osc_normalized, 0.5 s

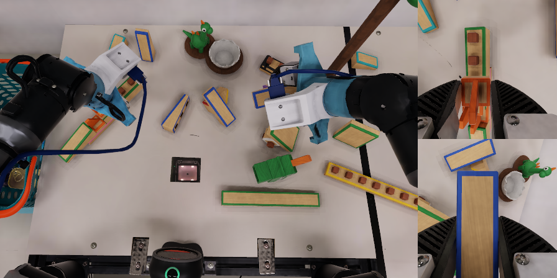R 362 -152 176, 43 35 -83, 80 28 53, 31. L 382 193 106, 36 5 -93, -62 -73 -28, 29. Camera 117 -22 690, 28 1 -96, 1 -100 0

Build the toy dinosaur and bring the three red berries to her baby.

[0.000, 0.000, 0.000, 0.000, 0.000, 0.000, 1.00, 0.002, 0.002, -0.010, 0.000, 0.000, 0.000, 1.00]
